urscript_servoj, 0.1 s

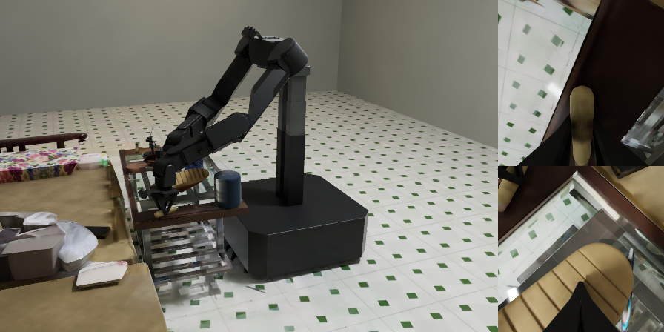R joints -41 -8 58 -48 -32 -3 47, 627 137 62, 38 37 -85, 69 -73 -1, 0. L joints 47 -15 -27 25 38 19 -63, 675 335 16, 8 5 -100, 39 -92 -1, 20. Torso joints 188. Base. Camera 948 1979 794, -33 -88 -34, -94 35 0
servoj([-0.7096, -0.1337, 1.0177, -0.8442, -0.5537, -0.0593, 0.8283]) # right
rq_move(255) # right
servoj([0.8275, -0.2584, -0.4693, 0.4286, 0.6622, 0.3285, -1.1021]) # left
rq_move(204) # left
set_torso([0.188])
set_base([0.000, 0.000, 0.0000])

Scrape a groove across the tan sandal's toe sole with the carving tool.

servoj([-0.7105, -0.1396, 1.0153, -0.8303, -0.5559, -0.0650, 0.8325]) # right
rq_move(254) # right
servoj([0.8345, -0.2581, -0.4693, 0.4215, 0.6625, 0.3257, -1.0986]) # left
rq_move(255) # left
